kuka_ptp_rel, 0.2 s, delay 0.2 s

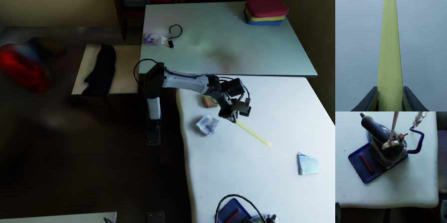R joints -12 77 99 -84 -7 -11, 274 -306 319, 49 2 -87, 2 -100 -1, 98. L joints -3 90 75 -39 16 21, 406 200 194, 55 -32 -77, -50 -87 0, 25. Camera 55 -208 967, 3 52 -85, 100 -6 0

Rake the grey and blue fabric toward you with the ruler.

L: PTP_REL {A1 -1.94, A2 4.13, A3 0.50, A4 7.12, A5 -1.47, A6 -2.77}
L: GRIP(0.0)
